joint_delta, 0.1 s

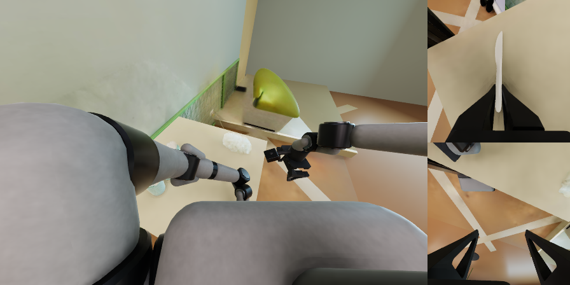R joints -68 78 -87 -130 2 41 -53, 344 -237 230, -2 1 -100, 100 1 -2, 90. L joints -37 -6 -98 -56 -44 -69 -75, 184 2 13, -35 45 -82, 80 61 -1, 11. Torso joints 720. Base. Camera 62 61 682, 69 -1 -72, 0 -100 1

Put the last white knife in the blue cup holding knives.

L471538500406495532512496 B500500500
